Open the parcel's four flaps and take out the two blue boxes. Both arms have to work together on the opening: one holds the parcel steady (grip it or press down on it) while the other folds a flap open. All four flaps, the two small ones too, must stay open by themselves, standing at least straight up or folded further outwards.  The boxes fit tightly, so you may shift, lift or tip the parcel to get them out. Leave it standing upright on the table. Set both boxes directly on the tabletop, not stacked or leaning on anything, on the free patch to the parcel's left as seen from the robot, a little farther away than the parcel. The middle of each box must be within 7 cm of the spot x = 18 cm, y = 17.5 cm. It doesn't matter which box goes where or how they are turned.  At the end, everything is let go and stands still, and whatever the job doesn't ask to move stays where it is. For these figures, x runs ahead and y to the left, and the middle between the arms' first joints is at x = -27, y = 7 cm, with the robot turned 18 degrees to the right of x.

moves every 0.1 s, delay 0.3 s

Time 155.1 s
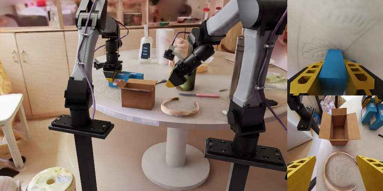C524 R519578457430571511521506598091 L458600520500600494536505593033

R503486507506502499500 L500494506508499500490
R503486507506502499500 L500494509509499500490
R503486507506502499500 L500490511509499499490
R503486507506502499500 L501484512509499499490
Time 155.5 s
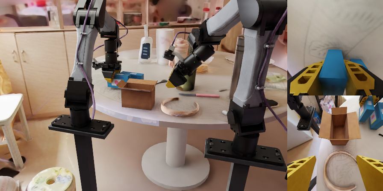C524 R519578457430571511521506598092 L457600515500600492536507593033

R503486506505501499500 L501484512509499500531
R502488506504501500500 L501484512509499500531
R501491505 L501484512509499500527
R501494504 L501484512508499500500
